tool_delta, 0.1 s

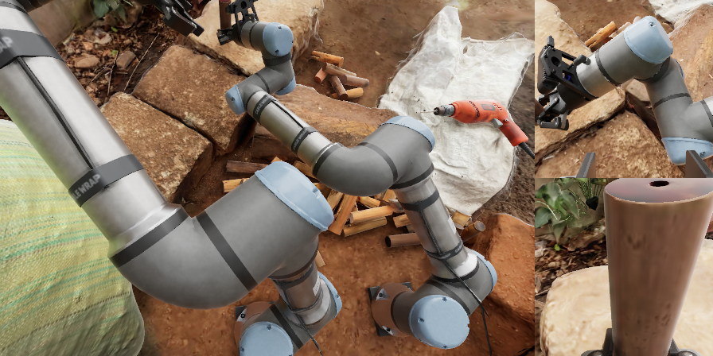R -87 746 751, -53 57 63, 80 7 60, 35. L -124 469 497, 51 82 26, 44 0 -90, 67. Camera 924, 7 95 30, 100 -7 0

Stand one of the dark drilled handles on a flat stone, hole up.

R502500500500499500465 L500500500500500500499
